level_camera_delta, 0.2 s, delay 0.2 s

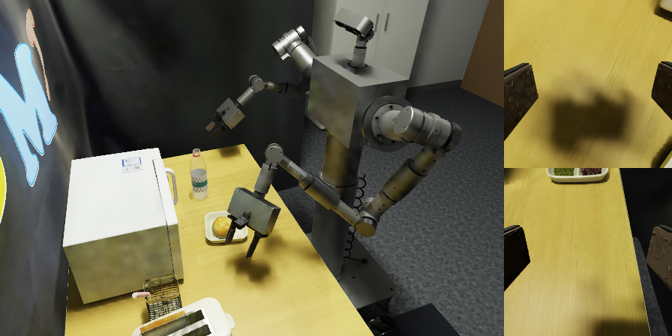R -184 806 1468, -72 64 -27, -34 2 94, 78. L -38 827 791, -35 85 -39, -74 0 67, 78. Camera 954, 0 56 83, 100 0 0

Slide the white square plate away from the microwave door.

R500500500500500500500 L457504547502483501500
